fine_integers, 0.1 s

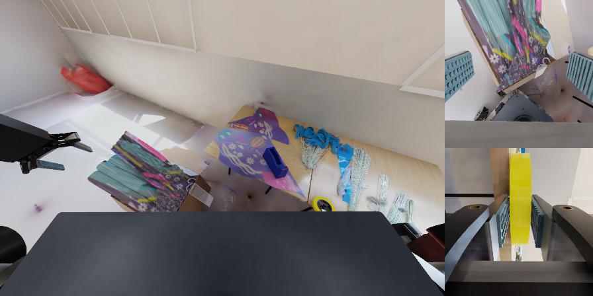R 269 -563 11, 86 -51 -1, 0 -1 100, 20. L 357 502 428, 31 -3 -95, 63 -74 22, 84. Base. Camera 109 -2 786, 64 0 -77, 0 -100 0
26927,-56336,1082,14260,8040,8031,1962,35747,50187,42832,27779,10676,4224,8440,0,0,0

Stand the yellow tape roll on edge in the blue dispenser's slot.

26894,-56198,1577,14391,7942,8052,449,35759,50195,42844,27773,10684,4205,8440,-4,0,1
